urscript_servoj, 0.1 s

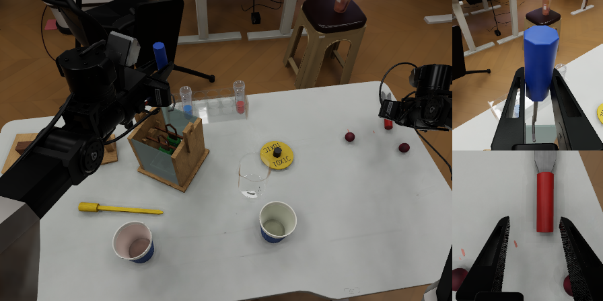R joints -19 133 -99 17 -1 4, 521 -512 65, 62 -22 -76, -39 -92 -5, 44. L joints -23 125 -106 -9 -11 2, 538 58 294, 81 -57 -13, -57 -82 0, 20. Camera 74 13 688, 54 -9 -84, -16 -99 0
servoj([-0.3255, 2.3294, -1.7245, 0.2935, -0.0161, 0.0783]) # right
rq_move(135) # right
servoj([-0.3928, 2.1762, -1.8534, -0.1494, -0.1985, 0.0358]) # left
rq_move(201) # left

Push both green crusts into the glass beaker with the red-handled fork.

servoj([-0.3335, 2.3456, -1.7098, 0.2532, -0.0283, 0.0574]) # right
rq_move(134) # right
rq_move(255) # left
